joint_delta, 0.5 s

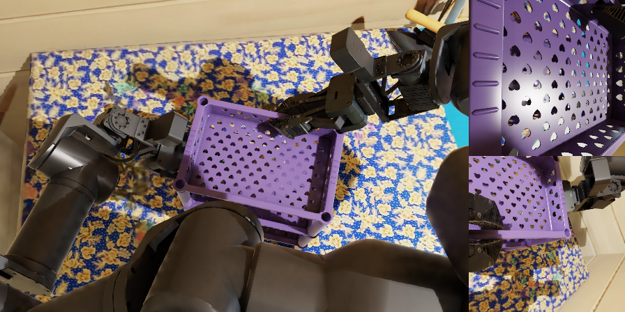R joints -80 -22 90 -104 -79 39 11, 326 198 303, -14 75 -64, 98 1 -19, 11. L joints 35 47 18 -106 11 -12 -79, 236 271 184, 3 -80 -60, -100 -3 -1, 31. Camera -23 197 1030, 34 7 -94, 24 -97 1

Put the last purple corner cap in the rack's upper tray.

R500500500500500500500489 L552434712648686409407501
